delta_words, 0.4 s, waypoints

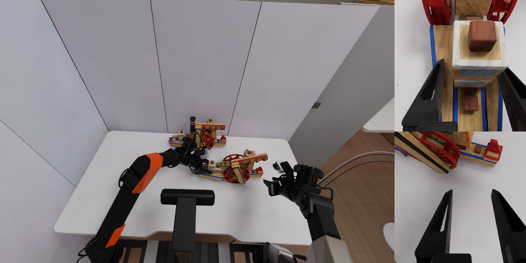R 327 626 330, -16 71 69, 97 -1 23, 40. L 98 747 457, 86 51 -5, -3 -4 -100, 52. Camera 808, 3 72 70, 100 -4 0

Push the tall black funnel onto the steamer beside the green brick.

R right 0 open 1 L left 57 up 20 away 3 tipaway 6 ccw 1 tipleft 4 open 1
